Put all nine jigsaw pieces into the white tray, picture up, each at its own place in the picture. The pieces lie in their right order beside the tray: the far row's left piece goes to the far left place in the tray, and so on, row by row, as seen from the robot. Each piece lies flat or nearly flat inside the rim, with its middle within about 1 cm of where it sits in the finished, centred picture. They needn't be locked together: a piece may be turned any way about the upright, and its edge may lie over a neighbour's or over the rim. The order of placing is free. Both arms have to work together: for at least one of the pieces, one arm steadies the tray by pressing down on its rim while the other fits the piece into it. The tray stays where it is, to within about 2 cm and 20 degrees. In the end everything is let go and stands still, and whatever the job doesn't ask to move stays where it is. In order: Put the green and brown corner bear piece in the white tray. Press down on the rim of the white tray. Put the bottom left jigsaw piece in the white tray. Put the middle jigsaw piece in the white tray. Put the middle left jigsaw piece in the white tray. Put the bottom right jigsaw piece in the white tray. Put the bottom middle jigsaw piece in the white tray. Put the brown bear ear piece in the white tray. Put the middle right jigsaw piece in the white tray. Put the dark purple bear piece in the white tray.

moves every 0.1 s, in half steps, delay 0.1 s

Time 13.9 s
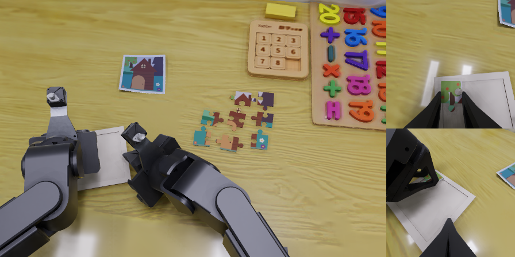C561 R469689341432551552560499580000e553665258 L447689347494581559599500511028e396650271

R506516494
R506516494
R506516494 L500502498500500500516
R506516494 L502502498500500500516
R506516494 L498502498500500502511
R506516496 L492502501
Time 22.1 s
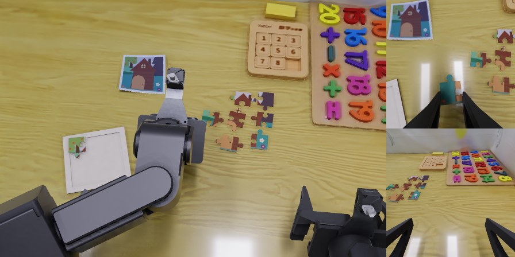C561 R553673319506536593600503492099e567667200 L488680349506582557600500490029e422648289

L443494464502496500500
L445502464502496500500
L441500466502496500500
L441494466502494500500e442490482
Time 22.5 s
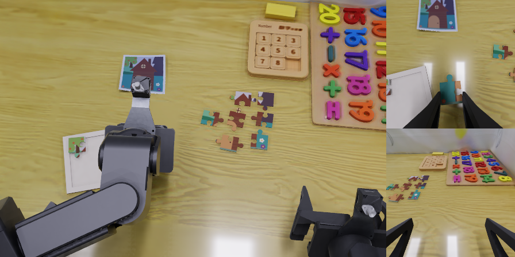C561 R553673319506536593600503492099e567667200 L477680343503582557600500494029e411648285

L442492470502494500500e445486486
L442494470502496502500
L443496464500496500500
L445500464500496500500
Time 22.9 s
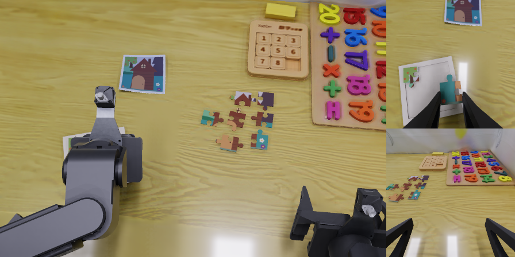C561 R553673319506536593600503492099e567667200 L464679338499582558600501500029e402646281

L448508472500494500500
L458514477502492498500
L466516481500492498500
L473518482498492498500
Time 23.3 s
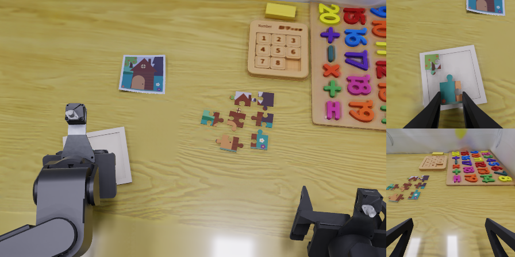C561 R553673319506536593600503492099e567667200 L455683333496582557600501505029e395647275

L479512492502492498500
L481514491500494498500
L487512491
L488510495
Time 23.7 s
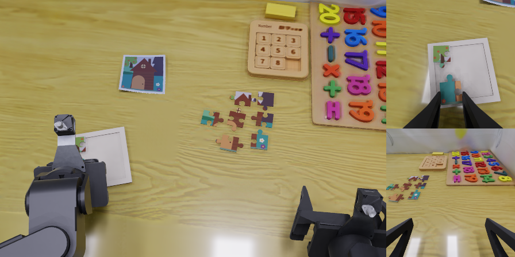C561 R553673319506536593600503492099e567667200 L452685331494582557600500509029e394649271

L492510497
L492514495
L492512497e500512480
L492512499e503512482
